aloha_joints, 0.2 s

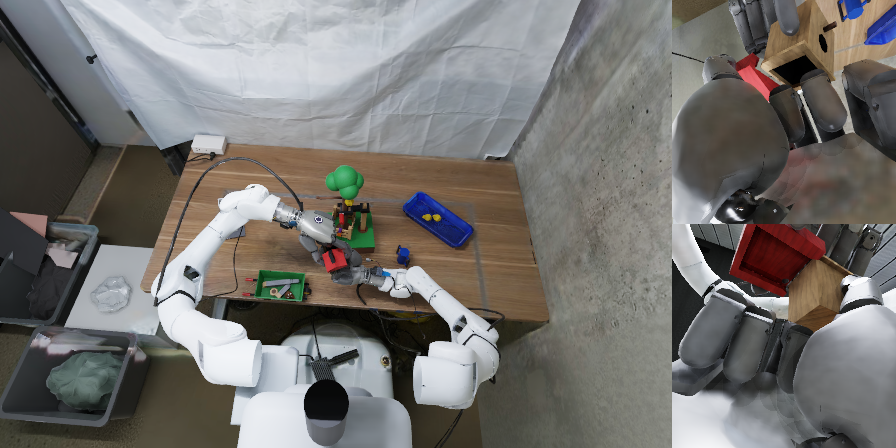R joints -30 -39 -56 -80 111 -49 50, 406 41 276, 14 35 93, 31 -90 29, 38, tips -32 -143 236, -30 -191 237, -7 -141 131, 15 -145 126, 32 -145 125. L joints 12 50 45 -94 -10 -62 -51, 358 34 289, -26 -36 -89, 31 -91 28, 59, tips -54 127 240, -54 198 240, -17 134 146, 1 139 144, 16 149 121. Camera -128 5 1299, 51 3 -86, 8 -100 2
[0.205, 0.869, 0.779, -1.639, -0.166, -1.080, -0.888, 0.62, -0.054, 0.127, 0.240, -0.054, 0.198, 0.240, -0.017, 0.134, 0.146, 0.001, 0.139, 0.144, 0.016, 0.149, 0.121, -0.528, -0.688, -0.976, -1.389, 1.930, -0.848, 0.868, 0.40, -0.032, -0.143, 0.236, -0.030, -0.191, 0.237, -0.007, -0.141, 0.131, 0.015, -0.145, 0.126, 0.032, -0.145, 0.125]

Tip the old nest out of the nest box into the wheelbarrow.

[0.191, 0.857, 0.786, -1.611, -0.175, -1.092, -0.897, 0.16, -0.054, 0.127, 0.240, -0.054, 0.198, 0.240, -0.017, 0.134, 0.146, 0.001, 0.139, 0.144, 0.016, 0.149, 0.121, -0.528, -0.688, -0.976, -1.389, 1.930, -0.848, 0.867, 0.00, -0.032, -0.142, 0.236, -0.029, -0.191, 0.237, -0.007, -0.141, 0.131, 0.015, -0.145, 0.126, 0.032, -0.144, 0.125]
